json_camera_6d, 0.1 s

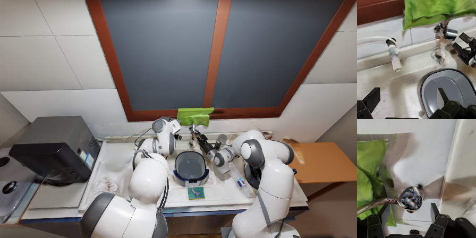R 163 136 1256, -48 -66 58, 0 66 75, 67. L -47 124 1041, 13 26 96, 96 19 -18, 88. Camera 1134, 0 -70 -72
{"right": {"position": [0.163, 0.136, 1.256], "rotation": [0.875, -0.365, 0.317, 0.002, 0.658, 0.753], "gripper": 0.067}, "left": {"position": [-0.047, 0.124, 1.041], "rotation": [0.231, -0.945, 0.230, 0.964, 0.192, -0.183], "gripper": 0.088}}

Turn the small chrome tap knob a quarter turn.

{"right": {"position": [0.179, 0.140, 1.216], "rotation": [0.875, -0.372, 0.311, 0.012, 0.658, 0.752], "gripper": 0.088}, "left": {"position": [-0.047, 0.124, 1.041], "rotation": [0.231, -0.945, 0.231, 0.964, 0.191, -0.184], "gripper": 0.088}}
